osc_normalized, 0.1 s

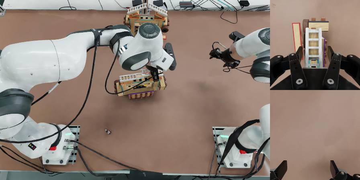R 419 -410 202, 25 5 -97, -49 -86 -17, 88. L 309 -34 265, 1 -15 -99, -99 -16 1, 56. Camera -49 58 1044, 33 1 -95, 1 -100 -1

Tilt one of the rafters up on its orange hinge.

[0.000, 0.000, 0.000, 0.000, 0.000, 0.000, -1.00, 0.000, 0.000, 0.000, 0.000, 0.000, 0.000, -0.27]
